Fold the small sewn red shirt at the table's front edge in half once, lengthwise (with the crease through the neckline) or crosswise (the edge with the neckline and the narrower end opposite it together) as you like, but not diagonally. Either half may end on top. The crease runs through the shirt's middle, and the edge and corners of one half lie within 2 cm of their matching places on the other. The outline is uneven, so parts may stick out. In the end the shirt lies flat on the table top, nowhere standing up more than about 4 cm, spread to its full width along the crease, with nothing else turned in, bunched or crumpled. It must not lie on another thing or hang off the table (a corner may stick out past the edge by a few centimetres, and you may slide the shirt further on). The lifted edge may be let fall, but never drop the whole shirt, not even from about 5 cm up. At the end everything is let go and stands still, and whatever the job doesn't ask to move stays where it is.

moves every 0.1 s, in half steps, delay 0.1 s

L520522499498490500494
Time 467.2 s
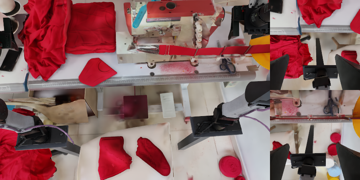C567 R600653373497589545600500506087 L378651355497588547600500507087

L540544500498478498494
L554558498498468496500
L536536496500470498500
L534536496500466498494
L540542500502462500494
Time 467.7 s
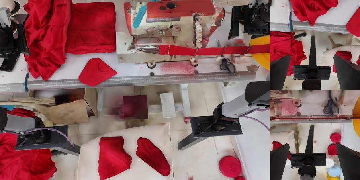C567 R600653373497589545600500506087 L386660355494590543599499517080

L550556498500460498500
L532538497502466498500
L530536499502462498493
L538542502504462500493
L550554500502458498500
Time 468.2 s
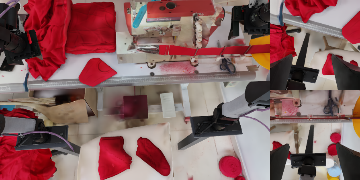C567 R600653373497589545600500506087 L395671354487591538594499533071

L532538499504466500500
L532538503504464498494
L538548506504462500494
L550562504500458498500
L534548506500466500500
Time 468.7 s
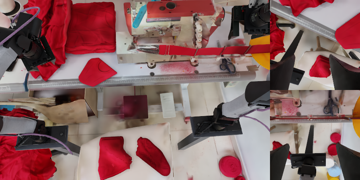C567 R600653373497589545600500506087 L405680353481592535587499550064

L534548508502464500493
L542552508504462500493
L552566506500460500500
L534550506500468500500
L534548506502466500494
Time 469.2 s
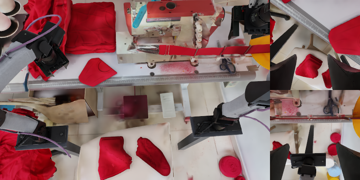C567 R600653373497589545600500506087 L414691353476593528576500565058

L542552506504464500494
L554566504500460500500
L534552504500468500500
L536550504502466500494
L544554504504464500494
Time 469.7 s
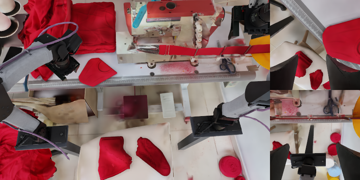C567 R600653373497589545600500506087 L423701353472594521561501580050

L552564502502464500500
L538550504502470500500
L532540503502472498493
L530536503502476498493
L534536504502478498500
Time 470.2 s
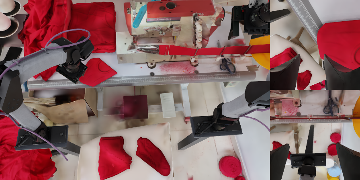C567 R600653373497589545600500506087 L430710353468593515547502588042

L532530503502482498500
L530522505502484496500
L528516509504486496500
L528514511504488496500
L528512511504490496500
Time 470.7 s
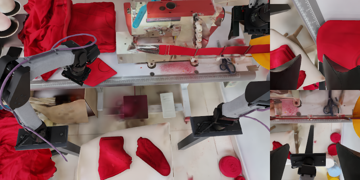C567 R600653373497589545600500506087 L434716352466593511538504592040

L528512511504492494500
L528512509504492494500
L524508509502494496500
L520504507
L516502509
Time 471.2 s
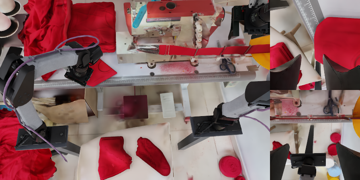C567 R600653373497589545600500506087 L436718353466594509534503594040

L514500507
L514500507
L514500507
L512500505
L506500504
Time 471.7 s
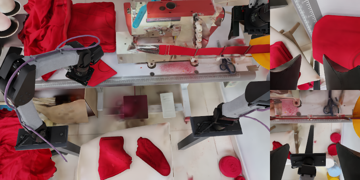C567 R600653373497589545600500506087 L437718353467594510534502594040

hold
hold
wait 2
L498512504
L498520506
L492524502
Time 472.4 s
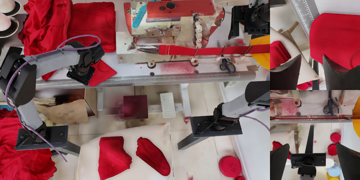C567 R600653373497589545600500506087 L439719354468594511533500594040

L486526495
L482522491
L481524487494502506500
L483528485494502506500
L483530485494502506500
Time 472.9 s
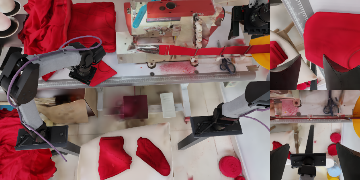C567 R600653373497589545600500506087 L440721356469594513533498594040

L481526485494502506500
L481520485494502506500
L481514485494502504500
L481512485494502504500
L483512485494502506500
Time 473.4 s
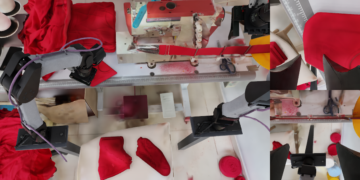C567 R600653373497589545600500506087 L440724356469594513533498594040

L483512487496502504500
L484508489
L488504493
L490502496
L490502496
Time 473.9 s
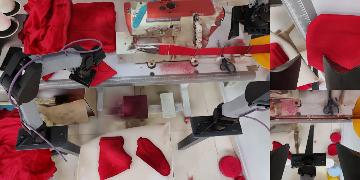C567 R600653373497589545600500506087 L439725355469594512534500594040

L490502496498500502460
L490502496498500504460
L492504494496500504481
L500504502500500502492
L504500504502500500492
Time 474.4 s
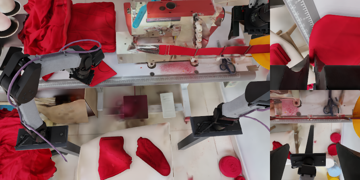C567 R600653373497589545600500506087 L437725354468594511535501594009

L504500504502500500492
L494478500505502514492
L486458495511504529492
L480436501520510537492
L485424511530516535492
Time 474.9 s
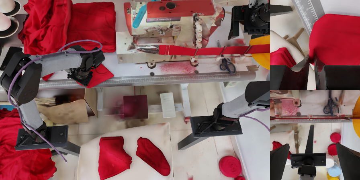C567 R600653373497589545600500506087 L434723351458590509536507593009

L489414520533522531492
L493404528535528528492
L512396543537534520492
L524394547535540516492
L538404554530544511492
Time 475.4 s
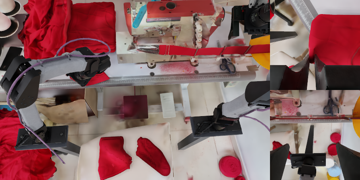C567 R600653373497589545600500506087 L431710352442576529552507585009

L546410556524546507492
L551426558518542503492
L555440559514538501492
L556462557510530500492
L554484552506526502492
